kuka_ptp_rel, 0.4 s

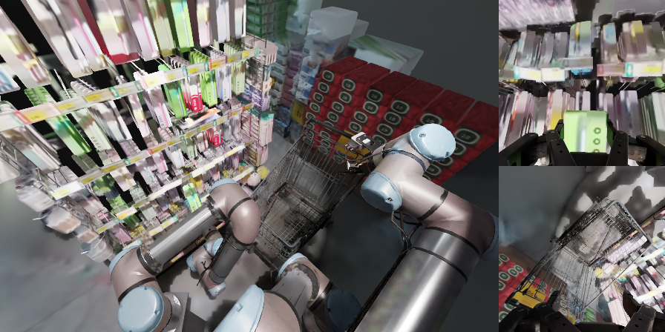R joints 44 -126 110 -94 -70 -41, 373 -364 1042, 47 1 -88, 1 100 1, 87. L joints 38 -12 133 -225 -19 -74, 509 275 489, 80 52 -30, -55 84 0, 60. Camera -74 3 1575, 66 -2 -75, 0 -100 3

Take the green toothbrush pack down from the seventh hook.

L: PTP_REL {A1 0.20, A2 11.53, A3 -9.81, A4 6.24, A5 -4.95, A6 -8.64}
L: GRIP(19.8)
